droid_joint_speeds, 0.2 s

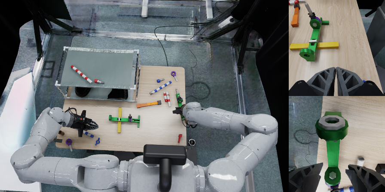R joints -15 -42 -27 -105 -64 -12 42, 423 -154 72, 41 9 -91, -19 98 1, 41. L joints 71 -9 -34 -78 -33 -30 -63, 269 346 104, 0 -71 -71, -100 0 0, 0. Camera -23 53 1304, 38 2 -92, 5 -100 0

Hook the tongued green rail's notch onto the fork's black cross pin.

[0.00, 0.00, 0.00, 0.02, 0.00, 0.00, -0.01, 0.47, 0.00, 0.00, 0.00, 0.00, 0.00, 0.00, 0.00, 1.00]
